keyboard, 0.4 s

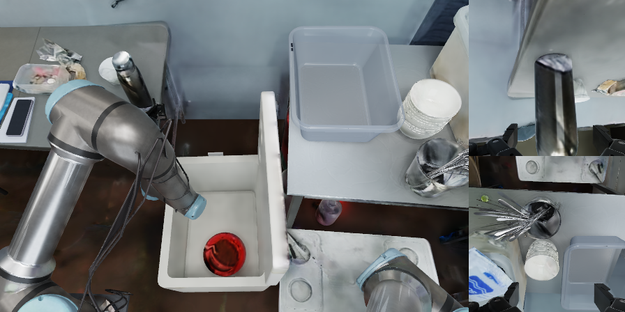R 474 510 349, 4 87 48, -100 1 5, 88. L -363 923 690, -34 25 91, -94 -5 -34, 87. Camera 1728, -4 89 46, 100 5 0

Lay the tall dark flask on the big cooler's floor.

L> a4 r2 w5 i1 q1
